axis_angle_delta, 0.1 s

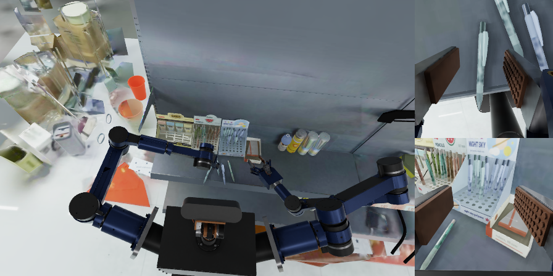R 416 -216 148, 83 49 -26, 50 -87 -1, 59. L 398 17 63, 21 -5 -98, -26 -97 0, 43. Camera -187 9 1272, 54 2 -84, 8 -100 2

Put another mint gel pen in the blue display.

right position: 0.0 0.0 0.0; gripper: 6.0
left position: -0.2 0.2 -0.7; rotation: 0.65 0.09 -0.75 0.3; gripper: 4.5
